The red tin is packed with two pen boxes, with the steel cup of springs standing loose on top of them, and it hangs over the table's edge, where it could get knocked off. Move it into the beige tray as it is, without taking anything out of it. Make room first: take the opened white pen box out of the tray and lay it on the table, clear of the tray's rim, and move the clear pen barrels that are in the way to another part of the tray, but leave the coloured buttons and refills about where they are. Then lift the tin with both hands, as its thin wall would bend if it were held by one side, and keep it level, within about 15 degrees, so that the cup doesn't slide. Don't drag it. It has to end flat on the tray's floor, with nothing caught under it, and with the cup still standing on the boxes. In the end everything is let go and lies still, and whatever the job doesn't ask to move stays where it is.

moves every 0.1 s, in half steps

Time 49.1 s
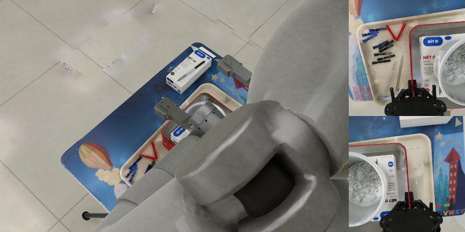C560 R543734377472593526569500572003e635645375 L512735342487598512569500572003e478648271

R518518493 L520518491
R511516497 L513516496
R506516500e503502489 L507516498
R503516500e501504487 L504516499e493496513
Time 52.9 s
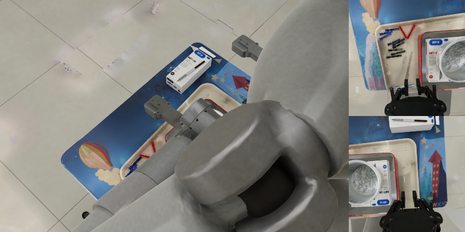C560 R551722383472593526568500573018e644635378 L507722336487598512569500573019e470640265

hold
hold
hold
hold
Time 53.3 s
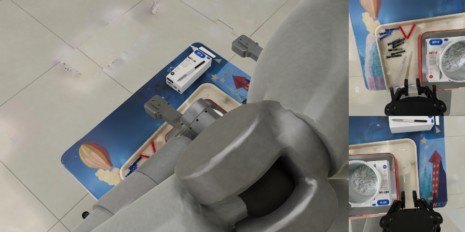C560 R551722383472593526568500573018e644635378 L507722336487598512569500573019e470640265

hold
hold
hold
hold
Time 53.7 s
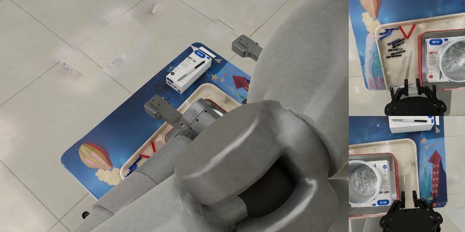C560 R551722383472593526568500573018e644635378 L507722335487598512569500573019e470640265

done
